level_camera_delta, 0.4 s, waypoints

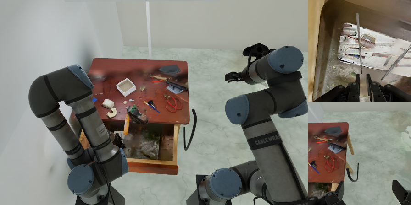R 353 629 535, 1 87 50, 100 2 -5, 88. L -230 1189 460, 33 94 8, -25 0 97, 16. Camera 1068, -2 83 56, 100 2 0

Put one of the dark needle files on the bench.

L509528501500501500499
